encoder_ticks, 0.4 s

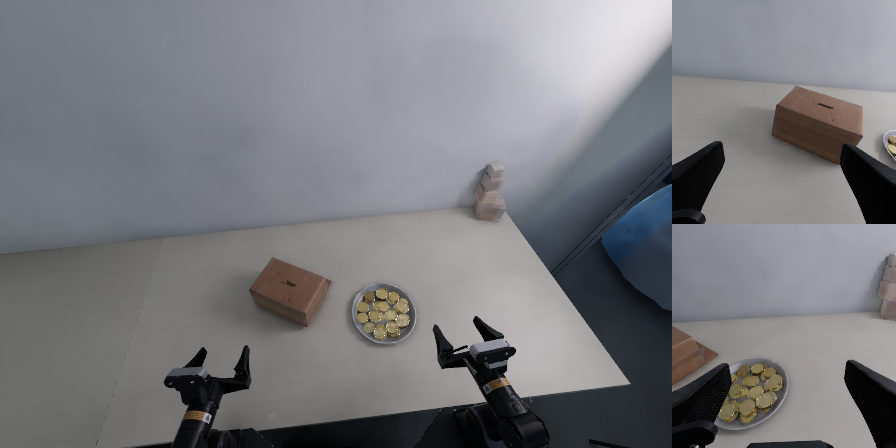R joints 1 1 -1 4 16 0, 181 -275 210, 97 15 -21, 14 -99 -8, 100. L joints -5 0 -1 -7 22 0, 175 278 194, 96 -12 -27, -9 -99 12, 100. Camera -64 16 915, 64 -3 -77, -8 -100 -3
2058,2061,2035,2096,2235,2048,100,1986,2048,2037,1968,2300,2047,100

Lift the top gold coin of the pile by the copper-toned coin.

2152,2411,1769,2043,2380,1952,85,1986,2048,2037,1968,2300,2047,100
